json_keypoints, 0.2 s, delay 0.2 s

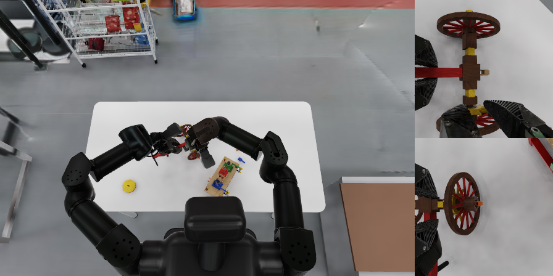R 487 93 98, 20 17 -96, -49 87 5, 31. L 498 161 55, 24 -41 -88, -87 -49 -1, 14. Camera 29 1 1346, 37 1 -93, 1 -100 -1
{"right": {"points": [462.9, 72.7, 213.5, 499.7, 70.7, 96.5, 474.9, 114.8, 98.9]}, "left": {"points": [469.6, 209.4, 161.1, 483.6, 152.3, 55.1, 513.2, 169.0, 55.5]}}

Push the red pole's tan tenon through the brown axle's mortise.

{"right": {"points": [463.8, 70.5, 215.2, 501.2, 67.8, 98.5, 476.6, 111.9, 100.5]}, "left": {"points": [467.9, 211.8, 158.4, 489.6, 155.9, 54.0, 507.0, 165.7, 54.3]}}
